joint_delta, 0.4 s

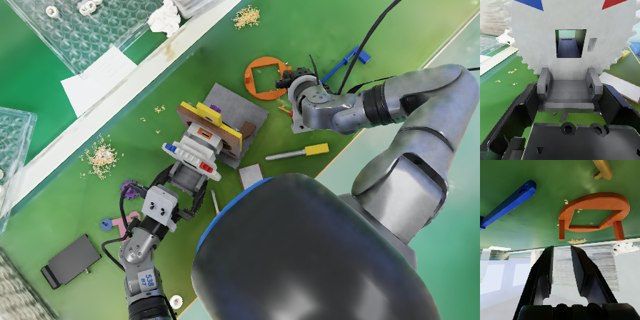R joints -21 -69 62 -16 -82 24 55, 244 -282 61, 59 -40 -70, 55 84 -1, 22. L joints -16 36 -31 13 -20 -13 -43, 233 14 60, 27 -92 -28, -96 -28 0, 65. Camera 91 14 765, 14 -13 -98, -69 -72 0

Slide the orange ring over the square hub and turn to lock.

R480534498578522476457499 L500500500500500500500459
